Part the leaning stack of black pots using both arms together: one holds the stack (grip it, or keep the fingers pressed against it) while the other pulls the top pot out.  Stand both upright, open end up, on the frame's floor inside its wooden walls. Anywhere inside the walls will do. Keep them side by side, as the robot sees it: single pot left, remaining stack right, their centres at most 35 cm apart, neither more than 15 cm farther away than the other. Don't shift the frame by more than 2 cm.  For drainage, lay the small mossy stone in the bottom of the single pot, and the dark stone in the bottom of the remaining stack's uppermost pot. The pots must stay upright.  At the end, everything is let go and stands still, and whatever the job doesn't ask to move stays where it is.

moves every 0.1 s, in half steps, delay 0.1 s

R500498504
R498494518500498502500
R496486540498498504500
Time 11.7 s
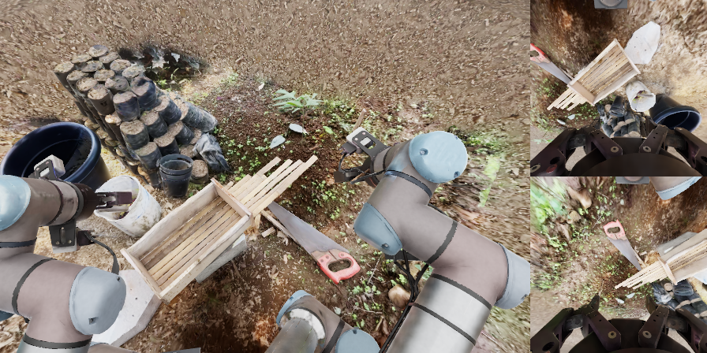C556 R557650355493587549401500487088 L406648335497586550401502489088

R494478568497496508500
R486474601497494512500
R477474634495492514500
R464478667493492515500
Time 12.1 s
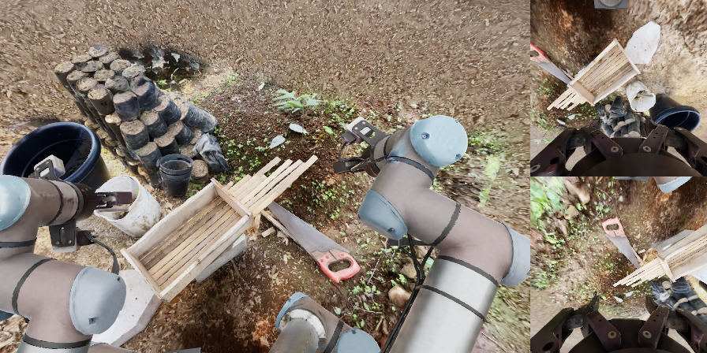C556 R556647363489587548401496485088 L406648335497586550401502489088

R445490700490490517500
R420506727488488519500
R390530753486488521500
R405532700489490515500
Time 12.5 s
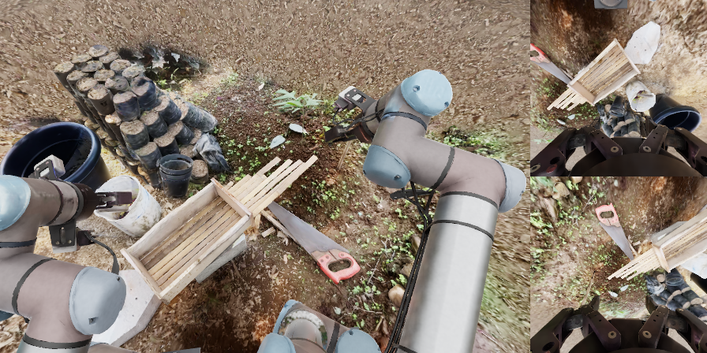C556 R549646388481588543403488481088 L406648335497586550401502489088

R373556711488490517500
R341584718486490517500
R365572674489492513500
R323602688487490513500
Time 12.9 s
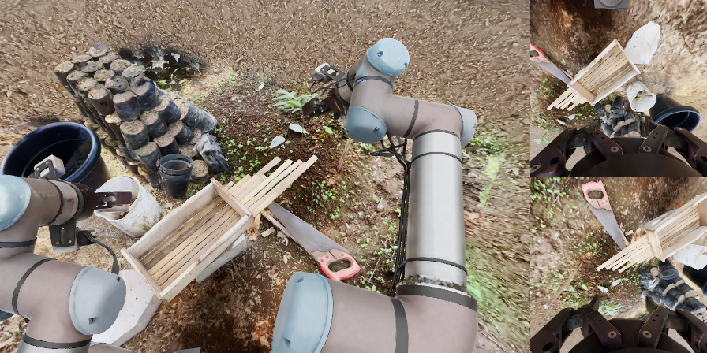C556 R534653413473589538405480477088 L406648335497586550401502489088

R365580636489492509500
R319614650487492511500
R359590611489494507500
R307628624487492509500
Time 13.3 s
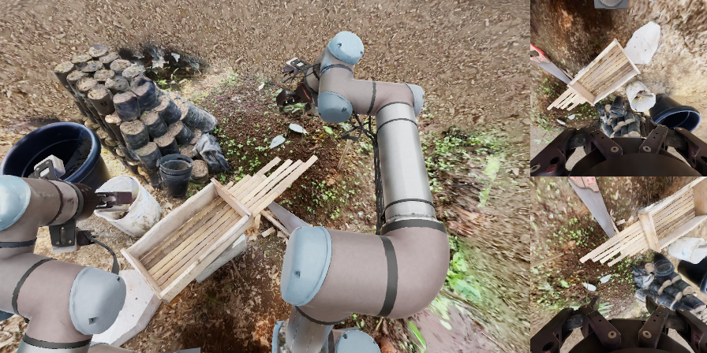C556 R515664431468589532406475475088 L406648335497586550401502489088

R347602592489494507500
R295642601487492507500
R340612573489494505500
R290652576487492507500
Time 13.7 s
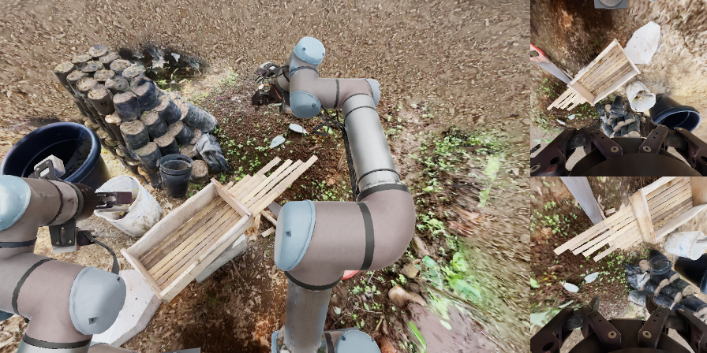C556 R494678444464590527408471474088 L406648335497586550401502489088

R336620555489494505500
R290658552487494505500
R338622535490496503500
R297658527487494505500
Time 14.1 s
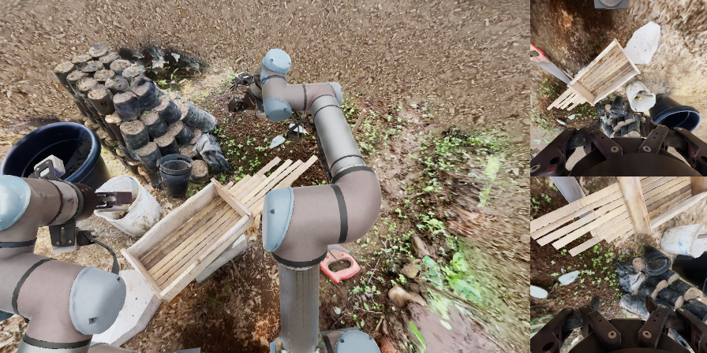C556 R472695451462590521409468473088 L406648335497586550401502489088

R272684514485494505500
R313652506488494503500
R298668493488494503500
R303668479488494503500
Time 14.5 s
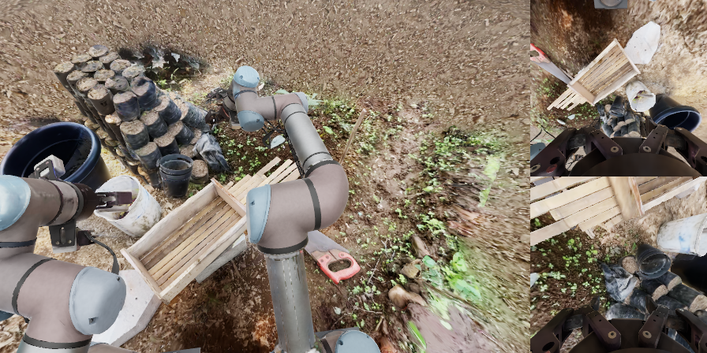C556 R448714453460590515410465473088 L406648335497586550401502489088

R347632481492496501500
R354630474492496501500
R376612472492496501500
R400592476494496501500
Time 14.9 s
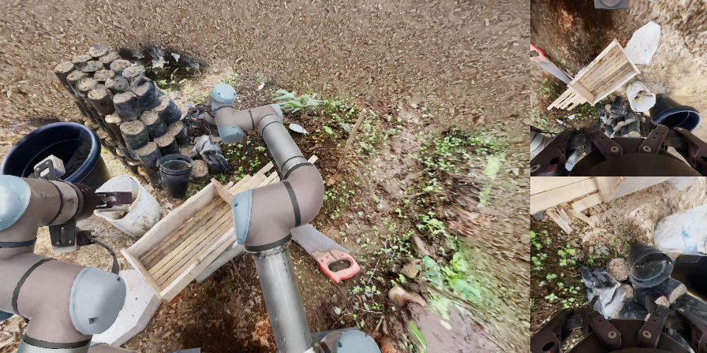C556 R429730450459591511411463472088 L406648335497586550401502489088

R431564481
R457540488
R476522494
R488510497
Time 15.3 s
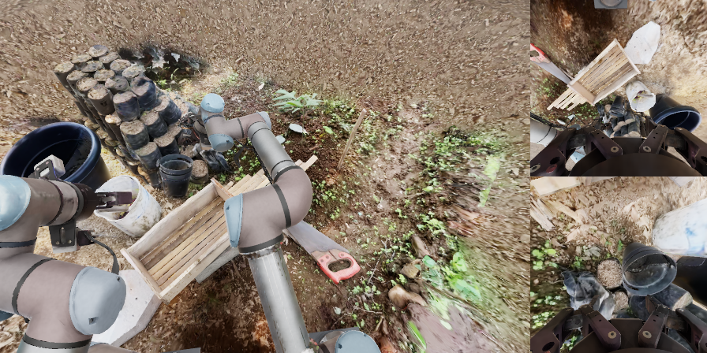C556 R421738448459591509412462472088 L406648335497586550401502489088

R494506499
hold
hold
hold
